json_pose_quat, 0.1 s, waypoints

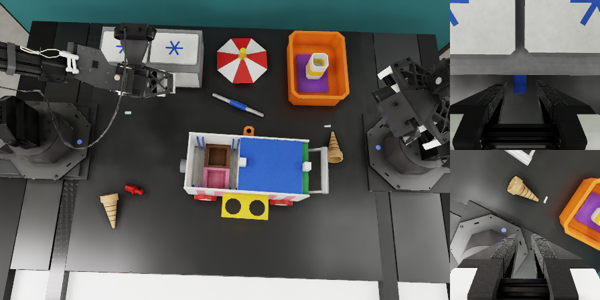R 0 -296 232, 0 17 -98, 86 50 9, 17. L 144 207 61, 42 -1 -91, -1 -100 1, 33. Camera -219 13 791, 26 0 -97, 3 -100 1
{"right": {"position": [0.000, -0.296, 0.232], "rotation": [0.045, -0.497, -0.864, -0.075], "gripper": 0.017}, "left": {"position": [0.144, 0.207, 0.061], "rotation": [0.005, 0.976, -0.006, 0.216], "gripper": 0.033}}

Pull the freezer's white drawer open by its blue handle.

{"right": {"position": [0.000, -0.296, 0.231], "rotation": [0.045, -0.496, -0.864, -0.075]}, "left": {"position": [0.144, 0.207, 0.054], "rotation": [0.004, 0.976, -0.015, 0.216]}}
